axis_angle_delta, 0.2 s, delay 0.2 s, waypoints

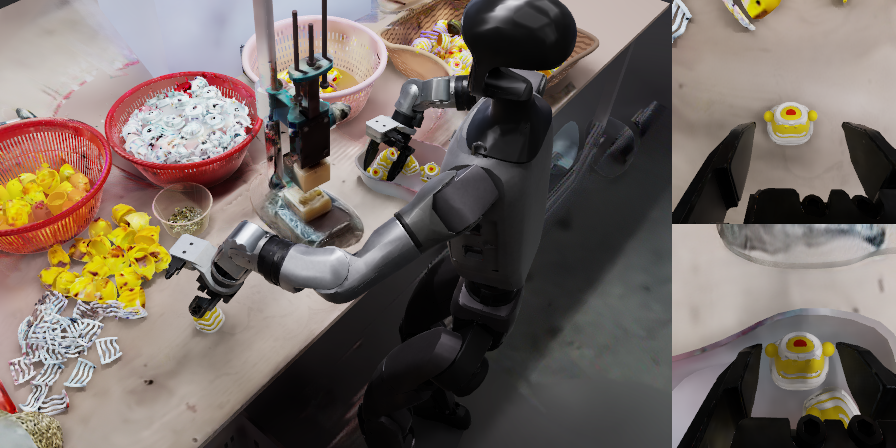R 244 -176 35, 18 57 -80, 94 -33 -3, 55. L 363 261 61, 47 -3 -88, -5 -100 1, 64. Camera -149 805 1004, 31 -61 -73, -90 -44 0

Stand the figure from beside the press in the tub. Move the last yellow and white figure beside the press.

right position: 0.0 0.1 -0.1; rotation: -0.52 -0.84 -0.14 0.5; gripper: 5.4
left position: 0.1 0.4 0.1; rotation: 0.41 -0.43 0.80 0.8; gripper: 6.4
